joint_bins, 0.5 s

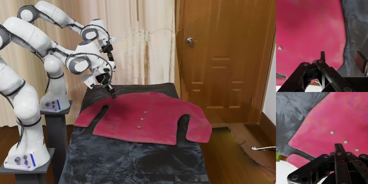R joints 18 -31 10 -159 5 152 -3, 404 -110 266, 38 13 -92, -41 91 -4, 0. L joints 3 -38 14 -161 4 141 5, 388 403 262, 31 -3 -95, -11 99 -7, 56. Camera 486 -1590 952, 3 91 -41, 100 -4 0

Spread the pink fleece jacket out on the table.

134 163 137 145 127 143 123 0 126 151 133 133 121 137 130 162
